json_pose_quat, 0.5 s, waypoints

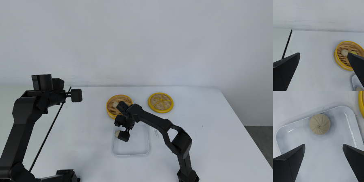R 272 24 86, 1 28 -96, 95 -29 -8, 68. L 354 306 355, 78 0 -63, 1 -100 2, 86. Camera -83 -51 836, 68 0 -73, -1 -100 -1
{"right": {"position": [0.272, 0.024, 0.086], "rotation": [0.112, -0.799, -0.584, -0.089], "gripper": 0.068}, "left": {"position": [0.354, 0.306, 0.355], "rotation": [0.006, 0.903, 0.010, 0.430], "gripper": 0.086}}

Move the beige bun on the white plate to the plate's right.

{"right": {"position": [0.275, 0.057, 0.085], "rotation": [0.088, -0.738, -0.661, -0.099]}}
